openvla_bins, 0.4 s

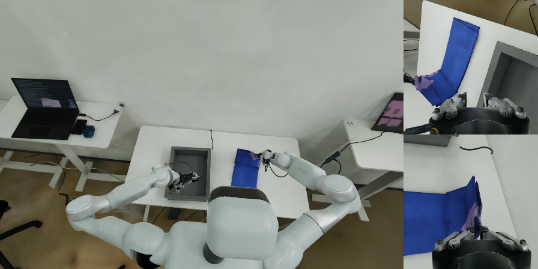R 361 134 1467, -28 -1 96, 34 -94 9, 12. L -15 256 1334, 63 17 76, -70 54 46, 31. Camera 1452, 2 -56 -83

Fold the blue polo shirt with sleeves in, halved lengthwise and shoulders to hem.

120 162 96 129 118 117 0 128 128 128 128 128 128 86
